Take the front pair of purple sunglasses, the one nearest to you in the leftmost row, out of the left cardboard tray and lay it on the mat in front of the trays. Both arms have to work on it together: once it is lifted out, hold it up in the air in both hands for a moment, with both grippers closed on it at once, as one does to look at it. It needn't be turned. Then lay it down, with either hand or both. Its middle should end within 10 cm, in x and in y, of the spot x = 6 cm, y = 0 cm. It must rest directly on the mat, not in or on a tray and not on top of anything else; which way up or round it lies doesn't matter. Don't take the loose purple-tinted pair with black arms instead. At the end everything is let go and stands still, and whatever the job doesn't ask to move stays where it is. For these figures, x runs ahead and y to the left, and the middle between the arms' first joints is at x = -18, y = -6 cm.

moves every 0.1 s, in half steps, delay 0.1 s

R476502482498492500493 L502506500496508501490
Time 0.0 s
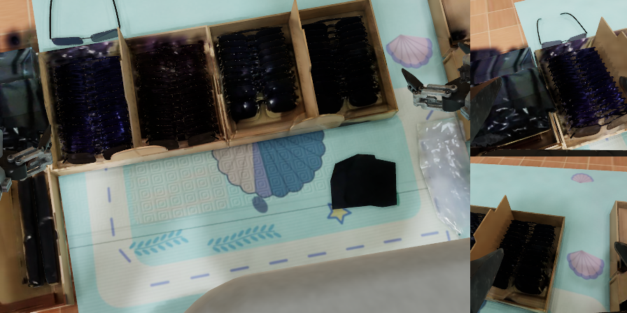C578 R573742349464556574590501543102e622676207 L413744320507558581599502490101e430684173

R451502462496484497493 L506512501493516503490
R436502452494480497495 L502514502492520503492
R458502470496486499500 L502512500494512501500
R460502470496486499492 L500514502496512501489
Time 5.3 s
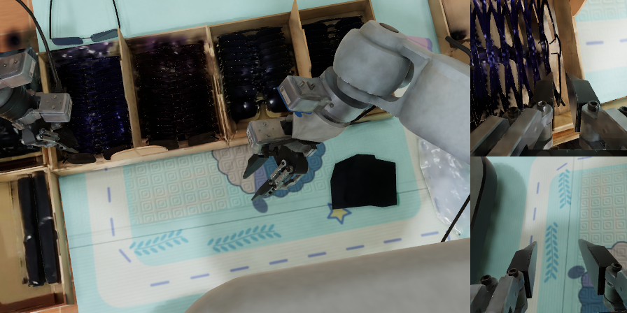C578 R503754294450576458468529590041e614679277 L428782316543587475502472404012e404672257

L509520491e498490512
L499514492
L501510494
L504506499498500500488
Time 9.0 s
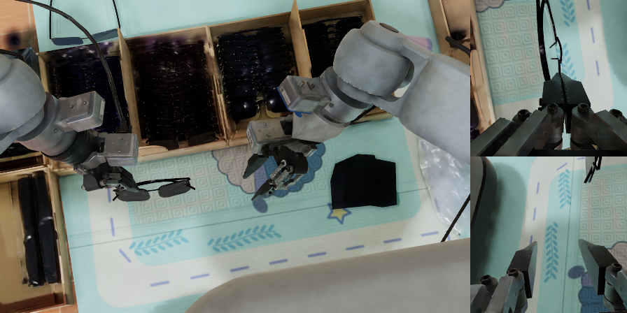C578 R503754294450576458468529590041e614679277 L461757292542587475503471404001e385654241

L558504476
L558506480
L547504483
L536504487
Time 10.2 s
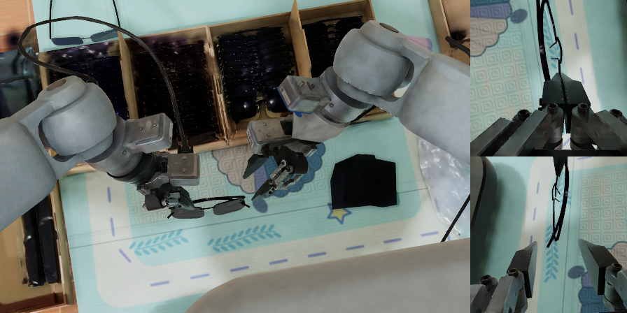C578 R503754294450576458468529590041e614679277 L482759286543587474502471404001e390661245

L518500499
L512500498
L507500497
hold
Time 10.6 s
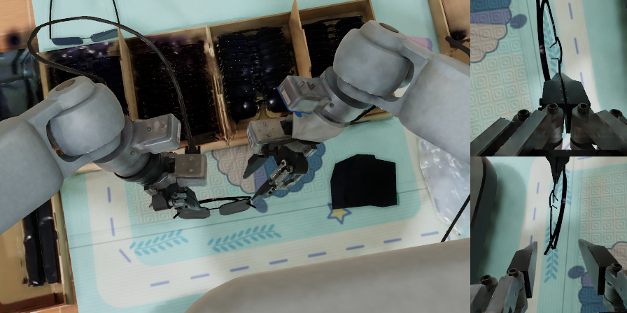C578 R503754294450576458468529590041e614679277 L484759286543587475502471404001e391661247

L502500498
L502500498
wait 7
R493514493500500500494
R488528486500500500494
R487532482498500500494
R490526484498500500491
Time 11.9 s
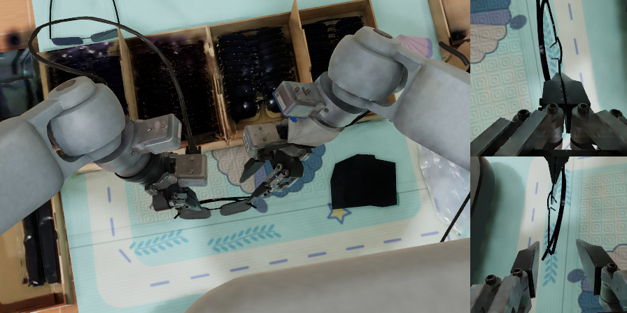C578 R501757293450576458468529590036e612680276 L484759286543587475502471404001e391661247

R492518489500500500492
R493516491500500500495
R491514491
R493512493e499498506
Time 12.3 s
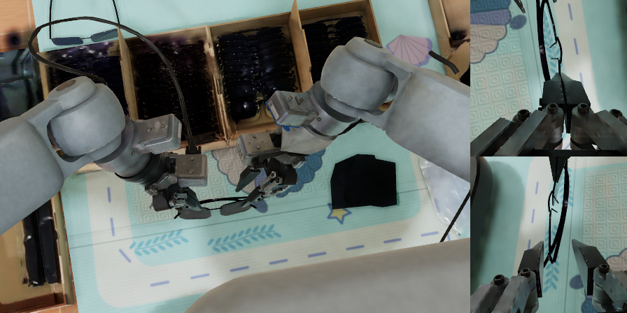C578 R499760291450575458468529590029e611682276 L484759286543587474502471404001e391661247

R495512491e499498506
R497512495
R496510497
R496504497500500500494
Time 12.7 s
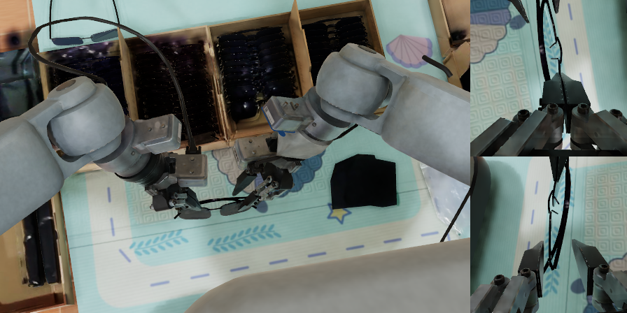C578 R498763290450575458468529590029e610682276 L484759286543587474502471404001e391661247

R500502498500500500494
R502502498500502500488
R502502498500502500488
R502502498500500500489
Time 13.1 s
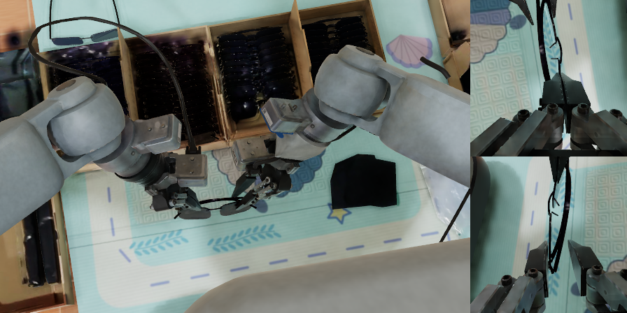C578 R498763289450575458468529590018e610682276 L484759286543587474502471404001e391661247

R502500502500500500491
R501500504500500498492
R501500504500500498495
R502500502500500500495
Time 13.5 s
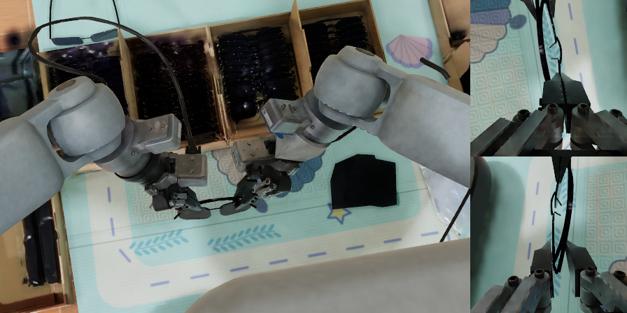C578 R498763289450575457468530590014e610682276 L484759286543587474502471404001e391662247

R502500502500500500504
hold
hold
hold
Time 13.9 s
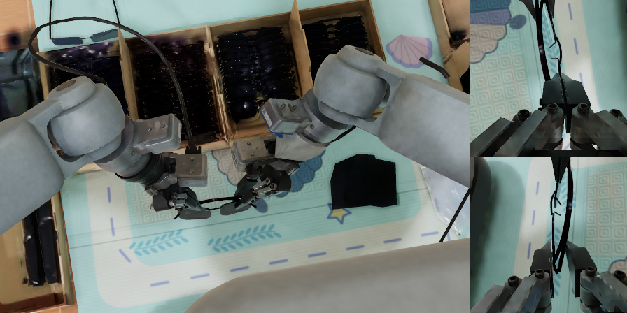C578 R498763289450575457468530590014e609682276 L484759286543587474502471404001e391662247

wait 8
R500518500 L500518498
R500534498 L501534496
R501556490 L501556490
R502570488 L502570486
R502550488 L500550488
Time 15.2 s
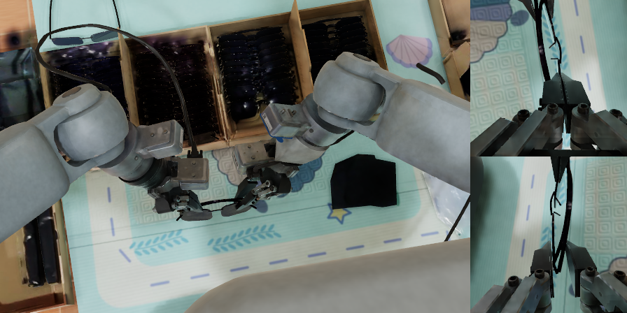C578 R498770289450575457468529590014e608684275 L484767286543587475502472404001e393664247

R499550490 L500550488
R499562492 L499562492
R500562486 L500562486
R502550488 L500550488
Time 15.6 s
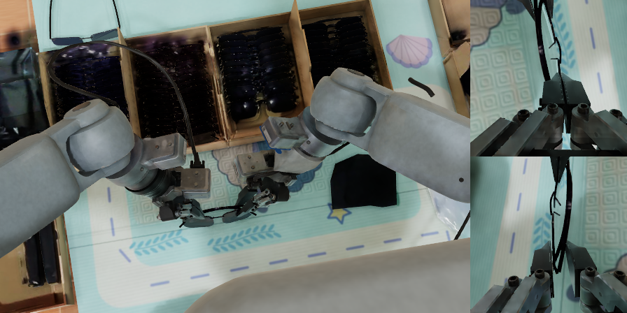C578 R498783287450575457468530590014e604687274 L485779284543587475501471404001e396669247

R501534494 L499534494
R499524496 L499524496
R498516498 L498518500
R498512498 L498514498
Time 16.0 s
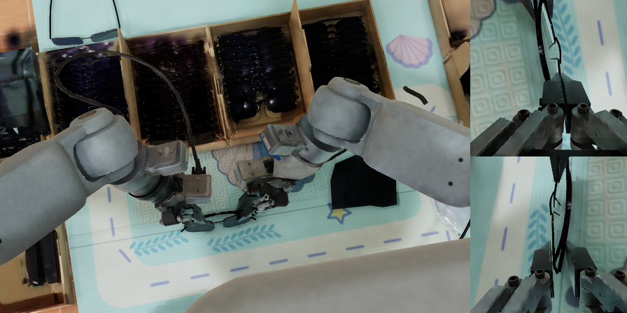C578 R499788287450575457468530590014e601688273 L485784283543587475502471404001e398671247

R498508498502500500521 L498508498500500500514
R498504498502500500521 L498506498500500500510
R499502494500500502515 L498504500500500502507
R499500494 L498502502
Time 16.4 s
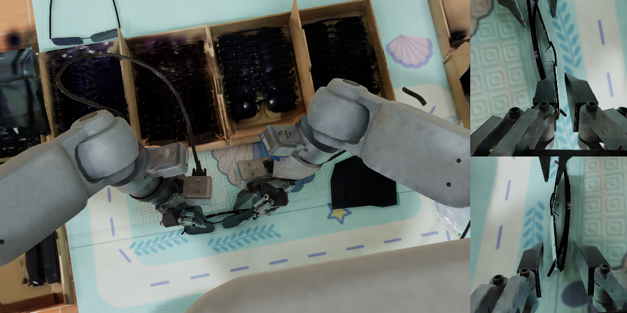C578 R498789287450576458468529590031e601689273 L485785283543586474501471404010e399672247

R499500494
R499500496 L497502504
R499500494 L497502504
R502494498498500500506 L493494505
R508488501498500500506 L491488509
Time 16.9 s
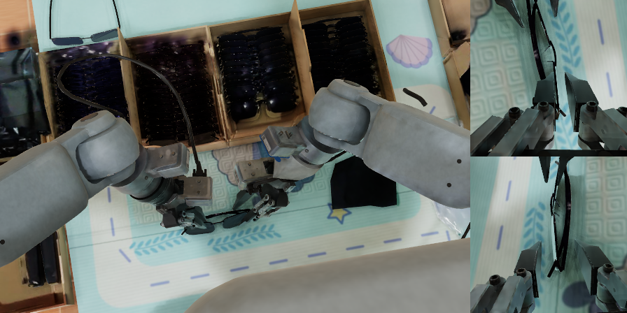C578 R499789287450576458468529590034e602688273 L485785282543586474501471404010e399672247

R516474513500500500506 L482472515
R522462517 L475458521
R530444529 L467436530502498500515
R537432534 L463422533502498500515
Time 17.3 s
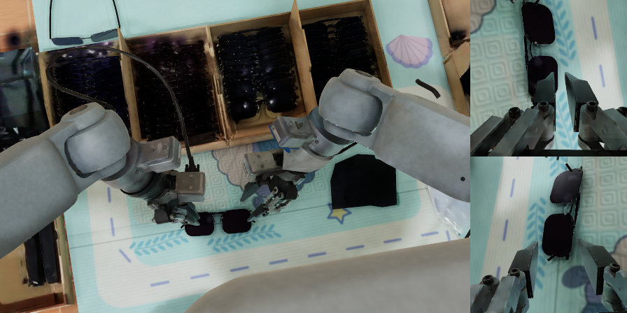C578 R503783290450576458469530590040e606686274 L481778284542587473501470405012e396668247

R539432538 L463422535502498500515
R535436534 L467428532502500500508
R518462517 L481458521502500500505
R503486505 L494486513
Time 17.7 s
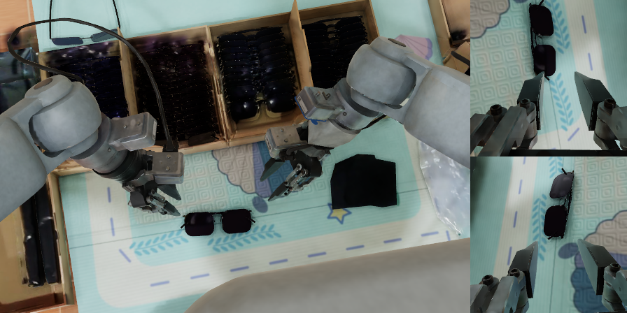C578 R511771297450576458469529590040e613680276 L474764288542587474501470404029e390661246

R495496491
R497498492
R499500494
R499500494
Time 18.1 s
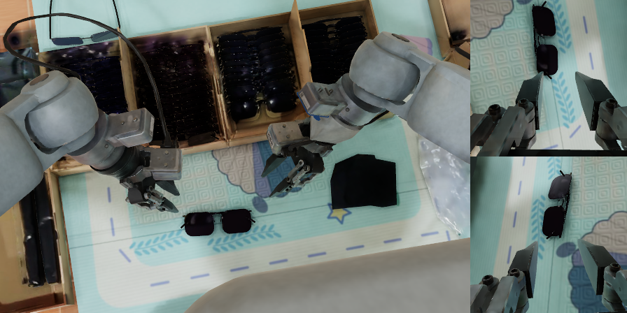C578 R511770298450576458468529590040e613679276 L474764289542587474501471404030e390660246

R499500494
R499502494
R499502494
R499500494
R499500494
R499502494
R499502494
R499500494
R499500494
R499500494
R499500494
R499502494
R499502496
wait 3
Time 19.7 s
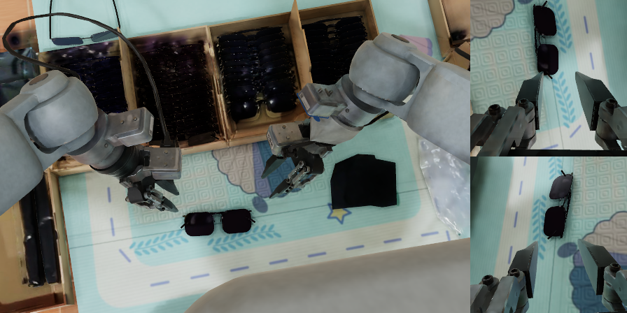C578 R511770297450576458468529590040e613679276 L474764289542587474501471404030e390660246

hold
hold
hold
hold
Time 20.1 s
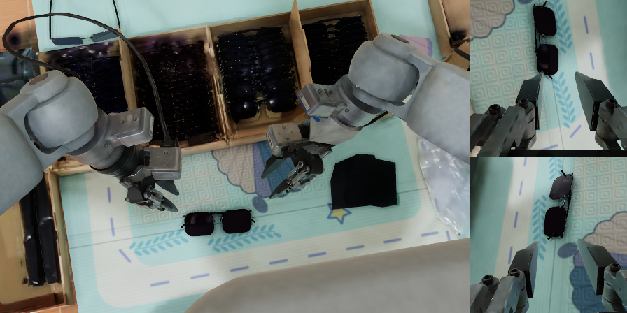C578 R511770297450576458468529590040e613679276 L474764289542587474501471404030e390660246

done
